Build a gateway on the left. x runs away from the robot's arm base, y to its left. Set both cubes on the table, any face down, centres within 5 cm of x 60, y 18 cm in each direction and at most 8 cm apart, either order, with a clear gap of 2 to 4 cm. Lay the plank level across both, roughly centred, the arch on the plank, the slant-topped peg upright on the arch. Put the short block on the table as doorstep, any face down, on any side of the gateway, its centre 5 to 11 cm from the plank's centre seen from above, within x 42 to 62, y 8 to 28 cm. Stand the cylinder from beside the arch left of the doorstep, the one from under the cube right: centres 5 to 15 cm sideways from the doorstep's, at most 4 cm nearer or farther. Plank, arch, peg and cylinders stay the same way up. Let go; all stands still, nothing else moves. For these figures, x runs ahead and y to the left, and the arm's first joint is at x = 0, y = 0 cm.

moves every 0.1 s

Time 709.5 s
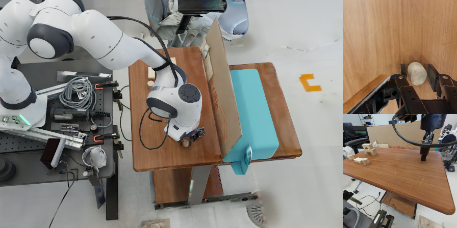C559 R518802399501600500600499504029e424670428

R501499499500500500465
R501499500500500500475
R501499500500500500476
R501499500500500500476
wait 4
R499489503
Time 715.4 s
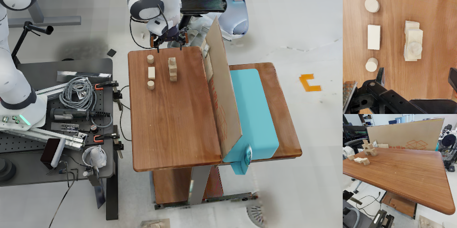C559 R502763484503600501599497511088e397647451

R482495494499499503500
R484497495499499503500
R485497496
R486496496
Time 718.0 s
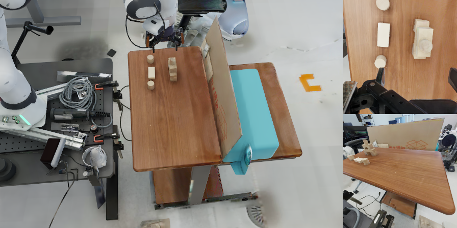C559 R498762482500600500599500512088e395645449

hold
hold
hold
hold
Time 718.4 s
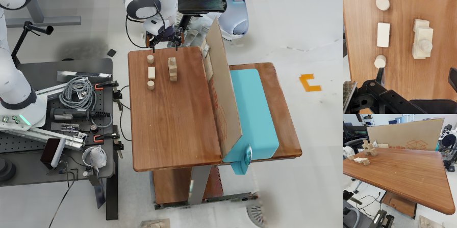C559 R498762482500600500599500512088e395645449

hold
hold
hold
hold
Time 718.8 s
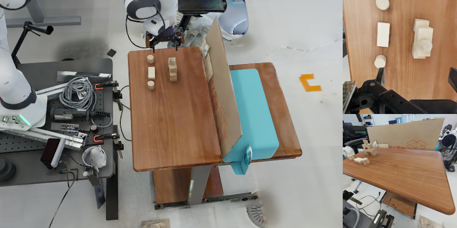C559 R498762482500600500599500512088e395645449

hold
hold
hold
hold
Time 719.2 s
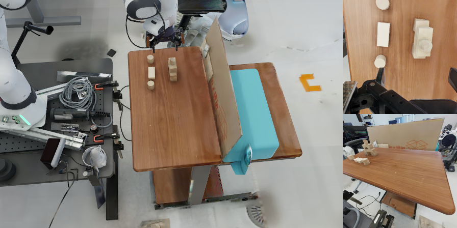C559 R498762482500600500599500512088e395645449

done
